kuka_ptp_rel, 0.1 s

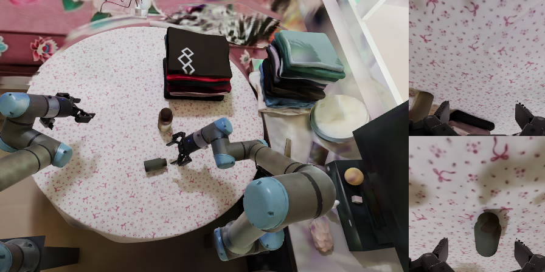R joints 96 -79 131 -140 -49 -93, 377 -110 54, -11 65 -75, -99 -15 1, 87. L joints 61 -80 124 -174 -103 16, 554 235 153, 43 -49 -76, 76 65 1, 87. Camera -8 2 1128, 39 -24 -89, -10 -97 21

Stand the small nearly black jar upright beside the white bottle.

R: PTP_REL {A1 0.41, A2 0.24, A3 -0.13, A4 0.22, A5 0.59, A6 -0.36}
R: GRIP(87.2)
L: GRIP(87.6)
